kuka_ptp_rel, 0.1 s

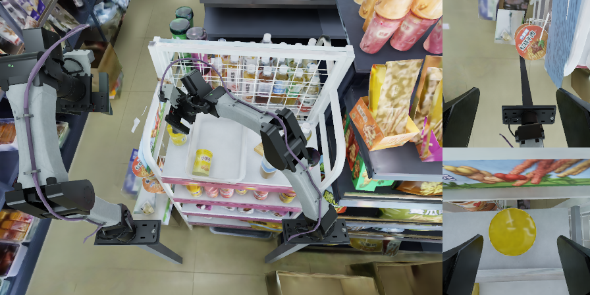R joints 45 134 115 -25 -28 -26, 377 160 129, 13 78 -61, 99 -14 3, 86. L joints 11 85 110 -87 5 10, 274 352 331, 48 0 -88, -2 -100 -1, 87. Camera -158 -13 898, 48 1 -88, 0 -100 -2

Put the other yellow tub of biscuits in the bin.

R: PTP_REL {A1 -0.08, A2 0.23, A3 -0.23, A4 -0.07, A5 -0.42, A6 -0.21}
R: GRIP(81.4)
